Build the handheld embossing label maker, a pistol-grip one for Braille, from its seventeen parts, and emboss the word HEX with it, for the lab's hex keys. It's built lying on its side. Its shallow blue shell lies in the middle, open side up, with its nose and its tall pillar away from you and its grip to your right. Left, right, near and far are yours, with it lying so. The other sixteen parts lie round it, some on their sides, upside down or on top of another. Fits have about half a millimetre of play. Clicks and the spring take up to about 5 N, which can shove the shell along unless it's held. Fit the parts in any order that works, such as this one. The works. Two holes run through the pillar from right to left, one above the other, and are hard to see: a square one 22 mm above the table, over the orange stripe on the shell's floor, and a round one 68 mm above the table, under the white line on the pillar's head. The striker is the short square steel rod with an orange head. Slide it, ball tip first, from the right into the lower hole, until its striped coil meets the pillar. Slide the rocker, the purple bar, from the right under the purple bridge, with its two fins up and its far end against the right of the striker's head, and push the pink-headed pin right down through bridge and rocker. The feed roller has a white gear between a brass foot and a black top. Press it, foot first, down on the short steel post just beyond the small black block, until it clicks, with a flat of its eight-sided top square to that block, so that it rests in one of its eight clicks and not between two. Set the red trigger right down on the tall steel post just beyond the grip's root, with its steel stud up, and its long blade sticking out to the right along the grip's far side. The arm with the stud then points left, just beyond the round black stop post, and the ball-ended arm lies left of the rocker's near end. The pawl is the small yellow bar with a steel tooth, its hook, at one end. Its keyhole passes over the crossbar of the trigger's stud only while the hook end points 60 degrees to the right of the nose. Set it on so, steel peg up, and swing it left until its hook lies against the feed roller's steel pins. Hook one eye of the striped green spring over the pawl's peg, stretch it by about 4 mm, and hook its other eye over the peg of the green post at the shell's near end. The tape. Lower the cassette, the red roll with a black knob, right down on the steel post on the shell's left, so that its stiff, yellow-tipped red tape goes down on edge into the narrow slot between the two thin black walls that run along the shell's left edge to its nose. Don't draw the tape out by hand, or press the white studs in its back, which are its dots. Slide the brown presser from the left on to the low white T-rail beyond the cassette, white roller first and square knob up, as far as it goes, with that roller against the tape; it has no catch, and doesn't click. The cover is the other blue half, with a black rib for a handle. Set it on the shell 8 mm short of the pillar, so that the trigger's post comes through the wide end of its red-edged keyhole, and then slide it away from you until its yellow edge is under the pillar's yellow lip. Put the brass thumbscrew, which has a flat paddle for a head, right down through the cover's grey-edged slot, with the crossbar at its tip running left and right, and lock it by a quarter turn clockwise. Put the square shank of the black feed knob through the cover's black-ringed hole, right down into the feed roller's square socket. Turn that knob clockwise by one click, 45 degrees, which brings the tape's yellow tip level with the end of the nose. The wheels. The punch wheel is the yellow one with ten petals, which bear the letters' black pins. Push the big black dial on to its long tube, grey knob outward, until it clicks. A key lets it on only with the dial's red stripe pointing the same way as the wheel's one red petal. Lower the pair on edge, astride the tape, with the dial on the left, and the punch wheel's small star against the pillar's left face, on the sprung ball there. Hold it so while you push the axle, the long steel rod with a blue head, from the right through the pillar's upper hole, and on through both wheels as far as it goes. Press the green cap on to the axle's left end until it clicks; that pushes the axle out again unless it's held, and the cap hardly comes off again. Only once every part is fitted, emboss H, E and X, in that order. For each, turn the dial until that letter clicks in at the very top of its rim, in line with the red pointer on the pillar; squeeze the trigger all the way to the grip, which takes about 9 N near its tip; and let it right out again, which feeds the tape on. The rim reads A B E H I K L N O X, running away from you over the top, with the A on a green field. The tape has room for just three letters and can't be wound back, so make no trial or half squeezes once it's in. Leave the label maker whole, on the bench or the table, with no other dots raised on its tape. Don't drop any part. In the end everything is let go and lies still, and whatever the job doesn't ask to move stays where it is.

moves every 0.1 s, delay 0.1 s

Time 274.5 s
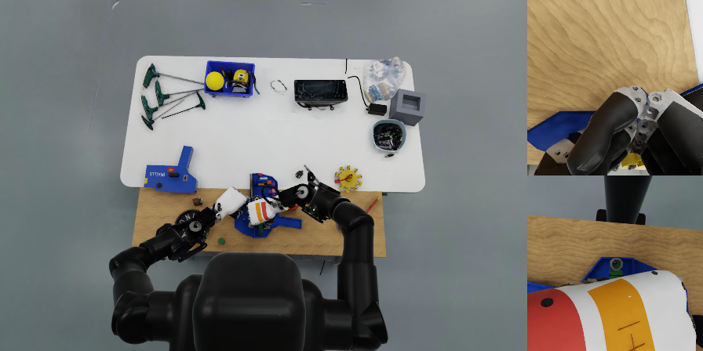C573 R504816295503585448400499493013e564722286 L488826314552584487551481584000e412750257

R501501498 L495507496
R501501498 L495507496
R501501498 L495507496
R501501498 L495507496
R501501498 L495507496
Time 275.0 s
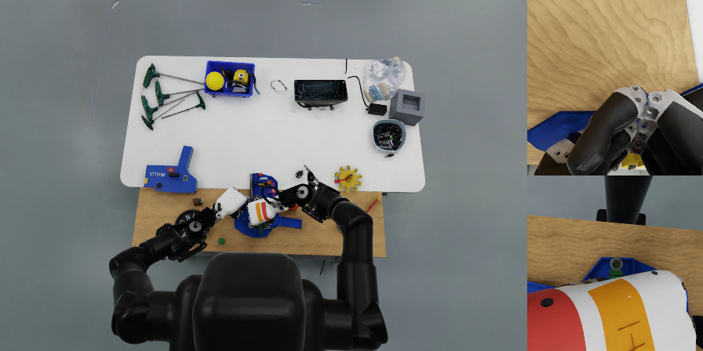C573 R504816295503586448400499493013e563721287 L488826314552584487551481584000e412750257

R501501498 L495507496
R501501498496500499493 L495507496
R501500497498501498493 L495507496
R501501497 L495507496
R501501498 L495507496
R501501498 L495507496
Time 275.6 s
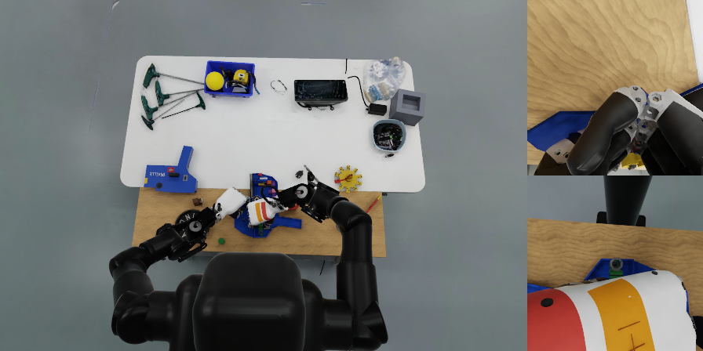C573 R504816295503585447400500494013e562720287 L488826314552584487551481584000e412750257

R501501498 L495507496
R501501498 L495507496
R501501499 L495507496
R501501499 L495507496
R501501498 L495507496
R501501498496500500493 L495507496
R501501497498501499493 L495507496
R502501497 L495507496
R502501497 L495507496
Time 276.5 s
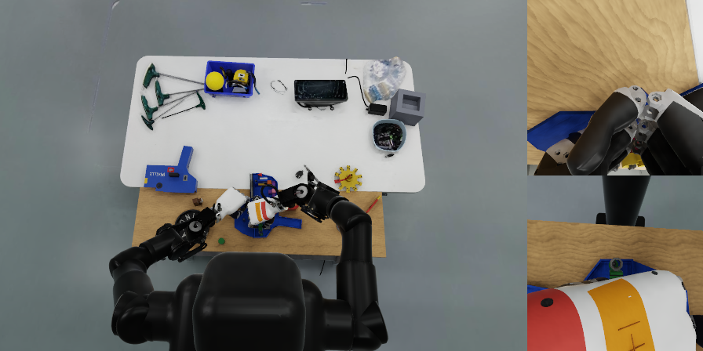C573 R504815295503584446400500495013e562720287 L488826314552584487551481584000e412750257

R502501497 L495507496
R502501498 L495507496
R502501498 L495507496
R502501498 L495507496
R502501498 L495507496
R502501498 L495507496
R502502497503500499493 L495507496
R503502496506500500493 L495507496
R504501495507500500493 L495507496
R505501497507500500493 L495507496
R504501499504500499493e510498499 L495507496
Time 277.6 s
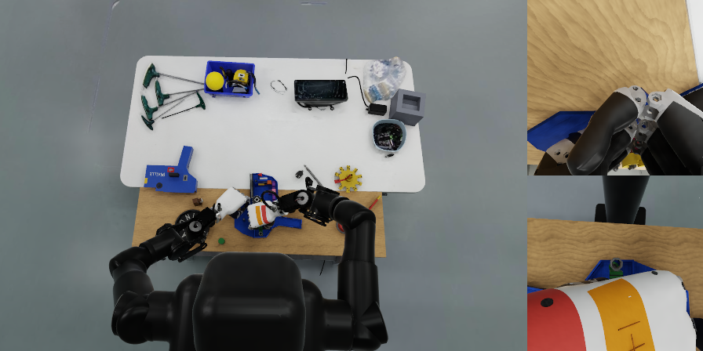C573 R504816294503589454400500495013e564717288 L488826314552584487551481584000e412750257

R503500500e508502498 L495507496
R502501500 L495507496
R503501500 L495507496
R503501500 L495507496
R503501500 L495507496
R503501501 L495507496
R503501501 L495507496
R503501501 L495507496
R503501502 L495507496
R503501503 L495507496
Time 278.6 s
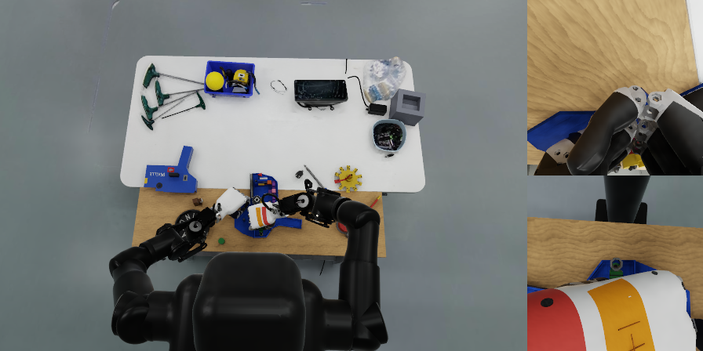C573 R504816294503590456400501495013e566717287 L488826314552584487551481584000e412750257

R503501503 L495507496
R503501501e505504498 L495507496
R502501500e505504498 L495507496
R502501500 L495507496
R503501500 L495507496
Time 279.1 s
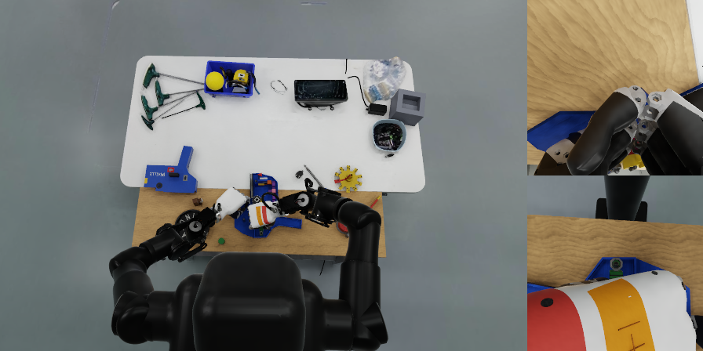C573 R504816295503590456400501495013e567718287 L488826314552584487551481584000e412750257

R503501500 L495507496
R503501500 L495507496
R503501500 L495507496
R503501500 L495507496
R503502500502500500493 L495507496
R503503500505500500493 L495507496
R503503500506500500493 L495507496
R503503500506500500493 L495507496
R502503500507501500493 L495507496
